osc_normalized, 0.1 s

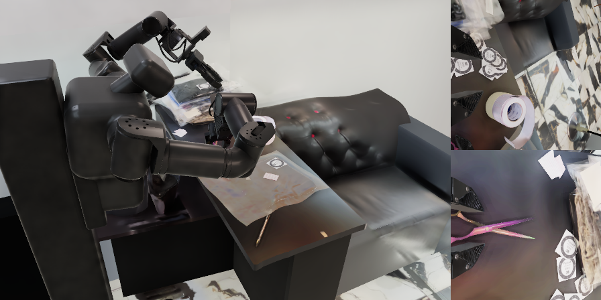R 342 229 16, 6 54 -84, 99 -12 0, 45. L 403 398 211, 66 -24 -71, -34 -94 0, 45. Camera -24 -1018 844, 26 80 -54, 95 -30 0

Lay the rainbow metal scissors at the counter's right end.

[0.003, -0.003, 0.003, 0.000, 0.000, 0.000, 0.39, 0.000, 0.000, 0.000, 0.000, 0.000, 0.000, 0.12]
